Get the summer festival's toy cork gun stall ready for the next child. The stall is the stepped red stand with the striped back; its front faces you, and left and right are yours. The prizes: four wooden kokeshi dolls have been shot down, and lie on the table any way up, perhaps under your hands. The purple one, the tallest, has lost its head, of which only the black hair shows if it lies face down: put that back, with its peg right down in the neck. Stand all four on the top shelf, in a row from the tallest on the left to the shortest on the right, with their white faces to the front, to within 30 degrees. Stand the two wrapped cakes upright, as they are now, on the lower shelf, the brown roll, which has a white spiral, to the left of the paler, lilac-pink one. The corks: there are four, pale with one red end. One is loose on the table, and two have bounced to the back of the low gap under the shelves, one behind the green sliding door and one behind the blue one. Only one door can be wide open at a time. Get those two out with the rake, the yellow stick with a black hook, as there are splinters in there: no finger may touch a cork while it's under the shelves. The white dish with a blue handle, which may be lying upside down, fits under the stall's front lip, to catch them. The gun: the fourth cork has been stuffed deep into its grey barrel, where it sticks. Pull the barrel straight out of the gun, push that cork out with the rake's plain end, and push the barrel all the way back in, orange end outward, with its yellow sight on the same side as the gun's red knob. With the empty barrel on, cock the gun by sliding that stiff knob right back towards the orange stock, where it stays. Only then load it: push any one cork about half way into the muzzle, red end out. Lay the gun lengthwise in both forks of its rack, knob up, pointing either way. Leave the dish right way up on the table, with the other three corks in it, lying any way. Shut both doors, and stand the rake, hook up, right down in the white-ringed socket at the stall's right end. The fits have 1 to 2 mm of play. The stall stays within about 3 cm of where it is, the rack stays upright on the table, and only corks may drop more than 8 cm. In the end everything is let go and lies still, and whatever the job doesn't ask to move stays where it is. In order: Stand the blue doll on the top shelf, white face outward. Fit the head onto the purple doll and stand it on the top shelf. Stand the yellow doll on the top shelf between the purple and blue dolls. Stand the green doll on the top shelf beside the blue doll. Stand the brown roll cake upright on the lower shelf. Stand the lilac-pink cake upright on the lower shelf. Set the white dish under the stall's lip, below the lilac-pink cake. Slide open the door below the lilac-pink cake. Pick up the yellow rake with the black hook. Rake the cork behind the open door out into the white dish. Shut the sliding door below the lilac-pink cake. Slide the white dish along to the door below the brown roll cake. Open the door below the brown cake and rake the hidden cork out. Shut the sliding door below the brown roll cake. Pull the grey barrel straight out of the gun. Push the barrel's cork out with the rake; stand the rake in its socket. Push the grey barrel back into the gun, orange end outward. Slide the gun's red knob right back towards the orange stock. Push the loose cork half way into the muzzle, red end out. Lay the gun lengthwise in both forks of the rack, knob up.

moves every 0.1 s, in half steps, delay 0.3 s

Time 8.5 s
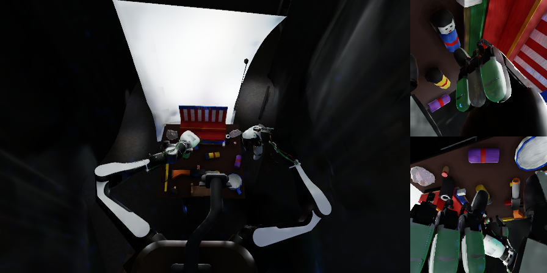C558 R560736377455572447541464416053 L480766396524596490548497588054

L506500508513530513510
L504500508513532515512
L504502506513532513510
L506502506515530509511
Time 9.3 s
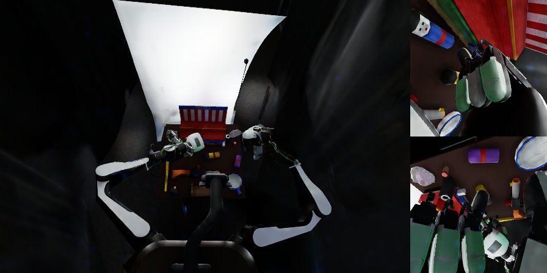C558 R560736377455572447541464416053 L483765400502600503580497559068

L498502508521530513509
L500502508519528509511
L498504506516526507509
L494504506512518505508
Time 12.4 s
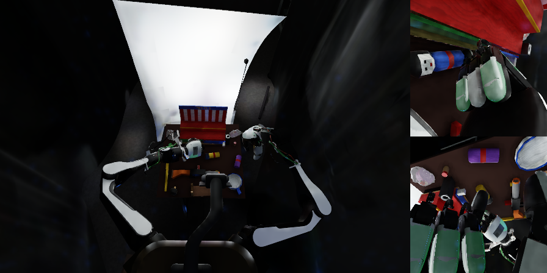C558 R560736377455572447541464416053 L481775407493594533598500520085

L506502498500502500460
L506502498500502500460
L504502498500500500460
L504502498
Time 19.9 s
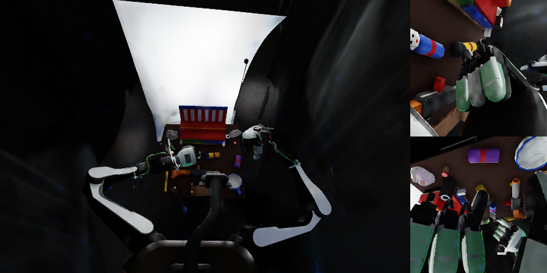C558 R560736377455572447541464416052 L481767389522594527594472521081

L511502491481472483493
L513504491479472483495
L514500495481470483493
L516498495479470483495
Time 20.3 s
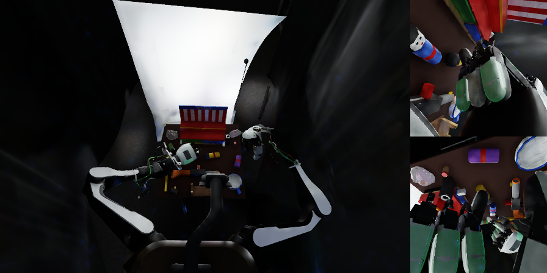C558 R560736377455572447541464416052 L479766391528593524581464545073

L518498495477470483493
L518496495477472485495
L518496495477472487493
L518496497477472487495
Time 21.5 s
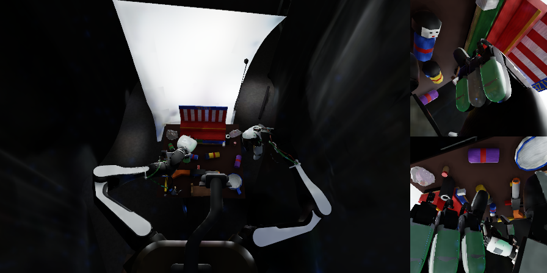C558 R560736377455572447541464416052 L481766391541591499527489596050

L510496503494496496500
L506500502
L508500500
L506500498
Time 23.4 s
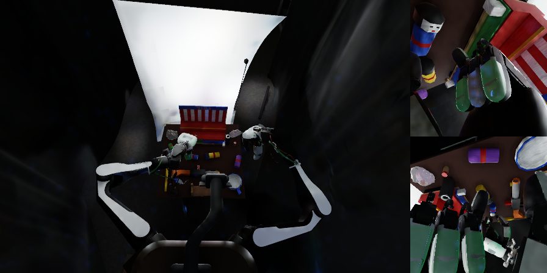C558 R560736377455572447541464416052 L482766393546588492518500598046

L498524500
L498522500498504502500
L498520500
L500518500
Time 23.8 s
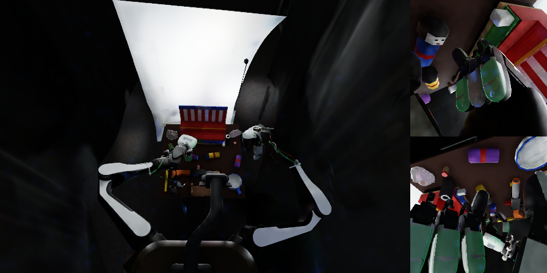C558 R560736377455572447541464416052 L482771393546588491520499598046

L500518500
L500518500500502502500
L500510500500502502460
L500506498500502502460
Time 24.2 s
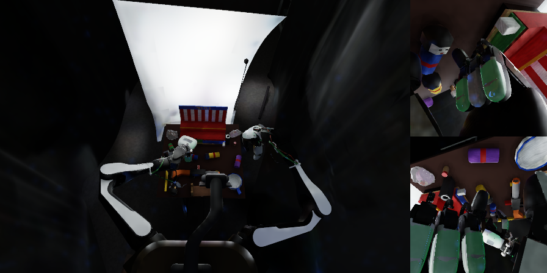C558 R560736377455572447541464416052 L482774393545589490521500598046

L500502498500502500471
L500502498500500500479
L498502498500500500479
L498502500500500500479
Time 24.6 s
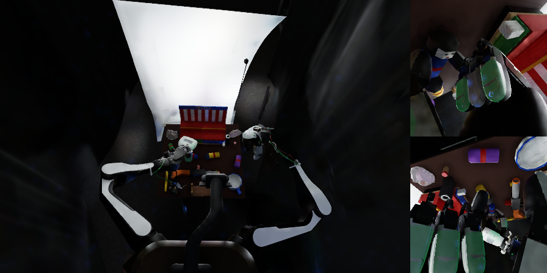C558 R560736377455572447541464416052 L482776393545589490522500598025

hold
hold
hold
hold
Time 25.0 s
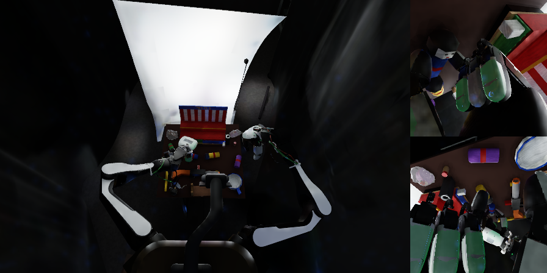C558 R560736377455572447541464416052 L482776393545589490522500598025

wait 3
L500474500
L500446500
L513434509512508501490
L514436525526514502490
L514452527532518506490
L516462527533520508490
L518466525533520508490
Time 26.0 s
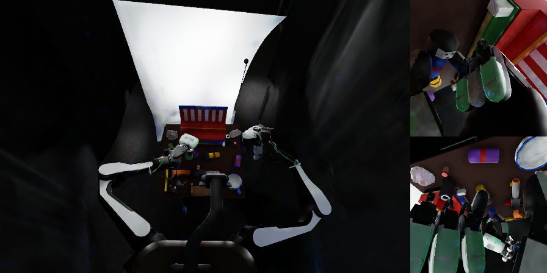C558 R560736377455572447541464416052 L483770393543590490525499597025

L520470525533520508490
L520472525533522512490
L520474527531522512490
L518476529531520512490
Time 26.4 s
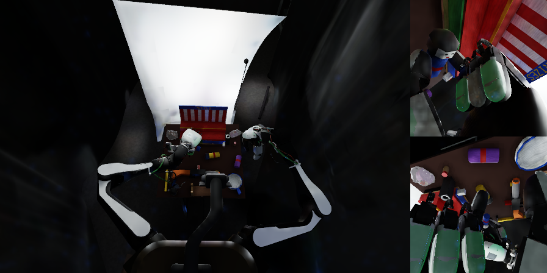C558 R560736377455572447541464416052 L486760400538592509539475589025

L518476529531520514490
L520476529531520514490
L522476531531520514490
L520478531531520516490
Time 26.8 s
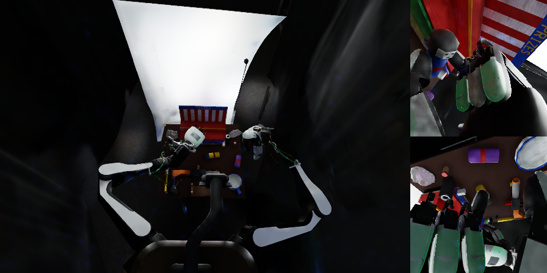C558 R560736377455572447541464416052 L489755406532591525554461574025

L520480531531520518490
L520482531531518518490
L520482531529518518490
L522482531529518520490
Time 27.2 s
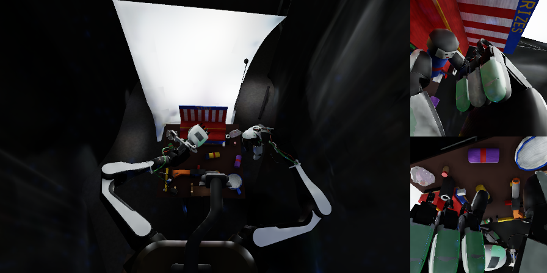C558 R560736377455572447541464416052 L493750411527588540569453556025

L520480531529518522490
L522482533527516522490
L522480535529516522490
L524480533527516522490
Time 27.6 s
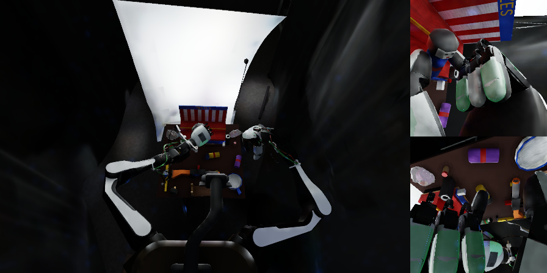C558 R560736377455572447541464416052 L496748416522582553580454538025

L524480533528516524490
L522480533528514526490
L522480535528512526490
L524482533526512525490
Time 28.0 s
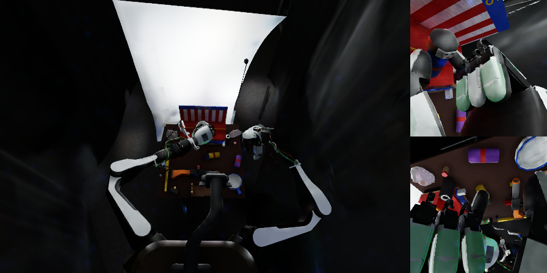C558 R560736377455572447541464416052 L499746422515574565591464520025

L522484529521510523490
L519486521517508517490
L517486517515506513490
L515488515511506511490
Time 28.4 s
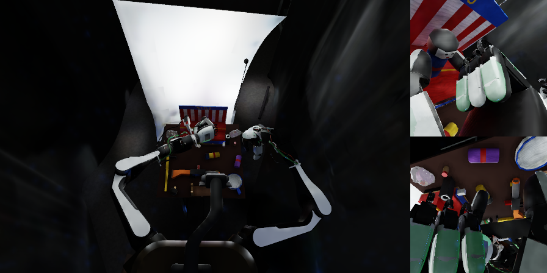C558 R560736377455572447541464416052 L502743428508563577598482504025

L515490513511504511490
L515488515513504513490
L513490509508504508490
L513490509506502506490
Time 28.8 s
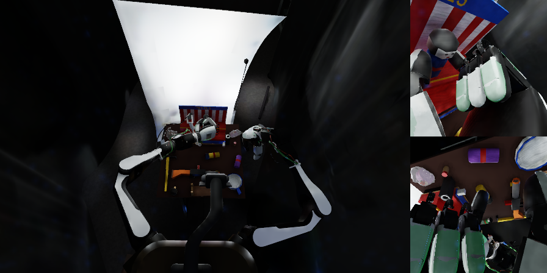C558 R560736377455572447541464416052 L504742432505557582600492499025

L511490509506502508490
L510490505504502506490
L508490504
L504492502
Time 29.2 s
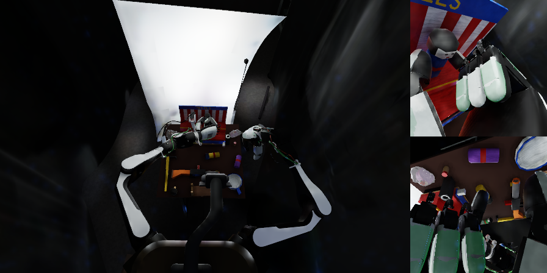C558 R560736377455572447541464416052 L506742434503553585600500497025

L504492502
L504492502
L504492502
L504492502
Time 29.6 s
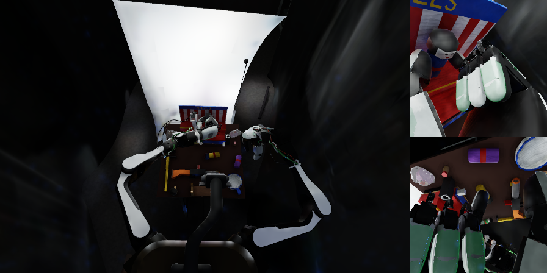C558 R560736377455572447541464416052 L506741434502552585600502496025

L504494502
L502496500
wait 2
L500508496502500498490
L502516494
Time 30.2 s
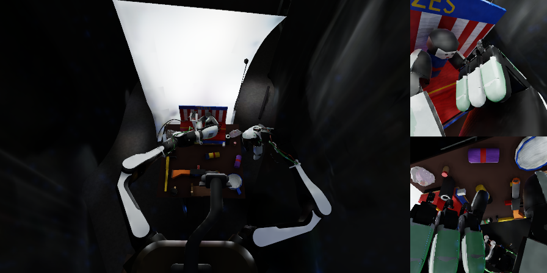C558 R560736377455572447541464416052 L507741434502552586600501496025

L502520494
L506518492
L504514494
L504516494
L504514496500502498490
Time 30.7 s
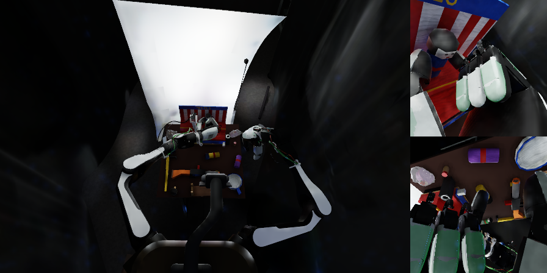C558 R560736377455572447541464416052 L506743433502551586600501497025

L504514496
L502510498
L502506498500500500527
L502502500500500500527
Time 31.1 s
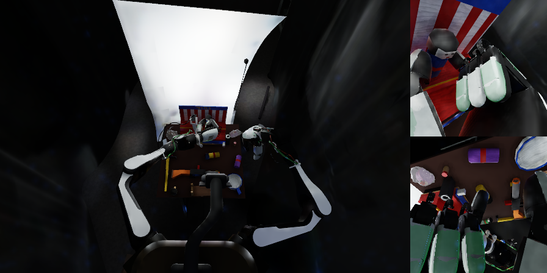C558 R560736377455572447541464416052 L507745433503551586600500496025

L502500500500500500521
L502500500500500498513
L502500500500500498509
L502502498500500500506
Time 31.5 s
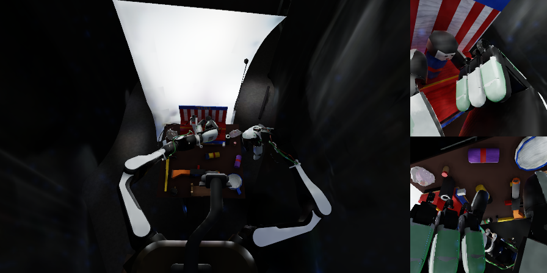C558 R560736377455572447541464416052 L507746433503551586600500496035

L502502498500500500505
L502500500500500500505
R498502502506502498500 L499484484
R496506502510504497500 L500468466500502500500
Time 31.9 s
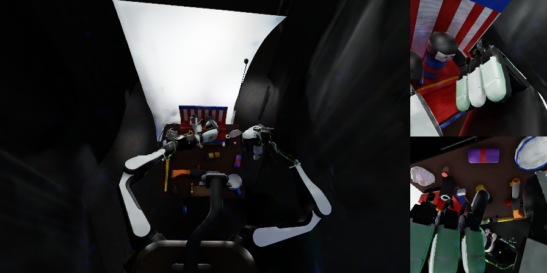C558 R560736377455572447541464416052 L507746433503551586600499496041

R494510502516504495500 L493464444500506498500
R496516502522506493500 L476468437498504500500
R500516500519506491500 L465480446
R498516498519502491500 L457498447496502502505
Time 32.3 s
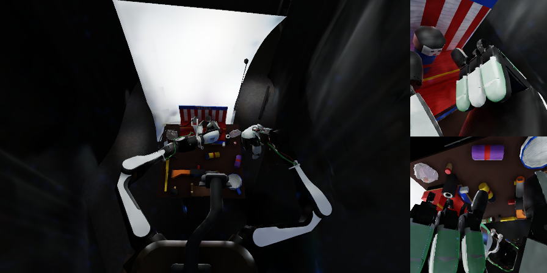C558 R558736378455575451540468414052 L509743428505551586600499494042

R496518502521500491500 L452512441494506502505
R494520502523500491500 L450522437494506502505
R498514498514500493500 L462514462
R498516498514494493500 L464514460494502502505
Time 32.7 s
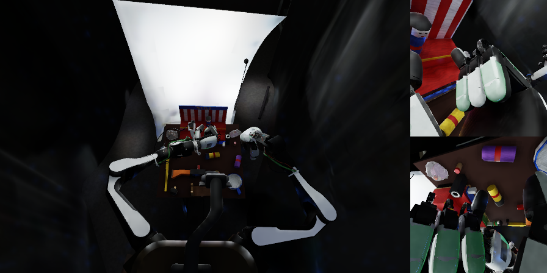C558 R557739379458583464535478409052 L505740416508553584600499491043

R494520504520492493500 L463516446494504502505
R494524504521490491500 L456520435492506502500
R496518498512492493500 L465514458494502502500
R496518500510488495500 L464512460494502504505
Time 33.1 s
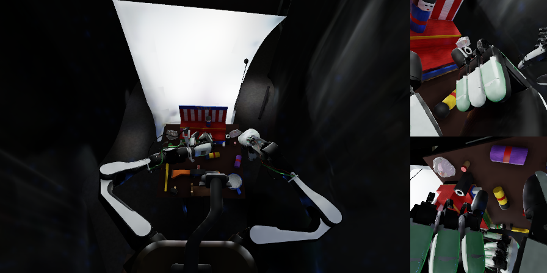C558 R556742380462589474536488407052 L499743407510555583599500488044

R494520504514484495500 L463514448492502504505
R492524504516482495500 L456520437492502504500
R496518500510488495500 L469514458494502502500
R498516502506484496500 L467514458494502504505
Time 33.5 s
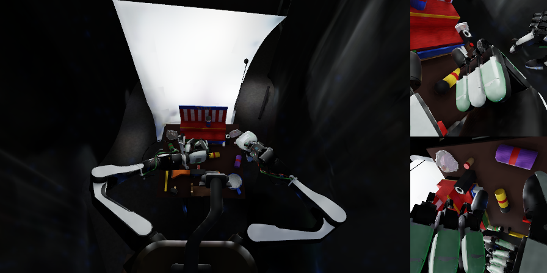C558 R555746381467592481542496409052 L494746397512559580599501485045

R494518504506478500500 L465514448492502506505
R490524505506476504500 L456520435490502507500
R498518502504486502500 L469512458494500504500
R498514504502486500500 L467512458492500504505
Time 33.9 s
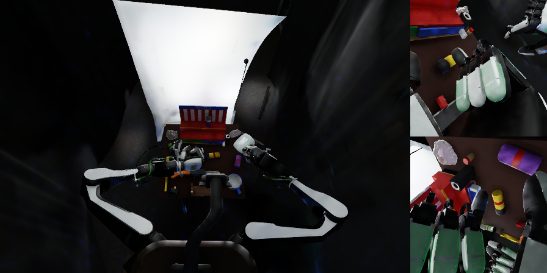C558 R553749382471594484552502415052 L488750388512563577598502483046

R492516506500480502500 L465514448490500507505
R492520506500472502500 L458520436489500509500
R502514508504478496500 L469512458494500506500
R500514508500482498500 L469512458492500506505
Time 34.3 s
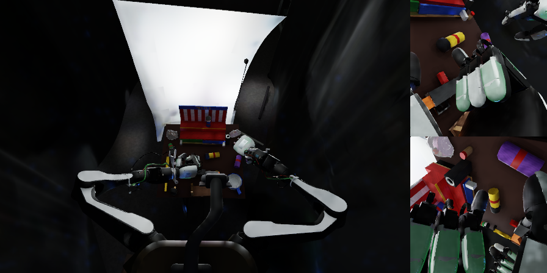C558 R553752382471594484559505419052 L484752380511567574598504482047

R492516504498480502500 L465514446489500509505
R492520508500474502500 L460518434489500511500
R494514504498484502500 L471510458494500506500
R494514504496484502495 L471512458490498509505
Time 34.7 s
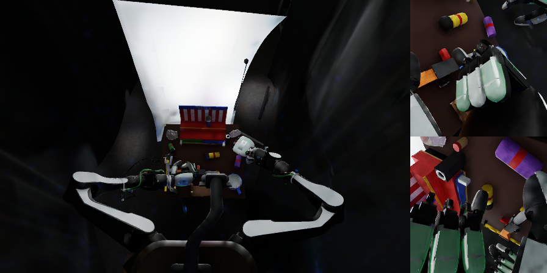C558 R552755383472594479571505430052 L478756368508572569598507480048

R492516504494478502495 L467514446489498511505
R492518506494474502500 L460518434487500513500
R494514506498484500500 L471512456490500509500
R492512506496486502500 L474510464490498509505
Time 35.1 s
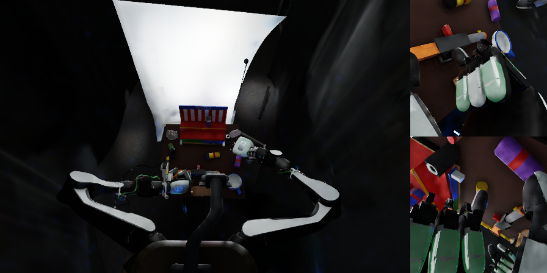C558 R551758384473593474579506439051 L472758359505576565597511480049

R492514504492484502500 L476510461490498509500
R492514506494482500500 L476510459490500509500
R492512506496484500500 L478508465492500506500
R490508505496488502500 L482506475494500506500
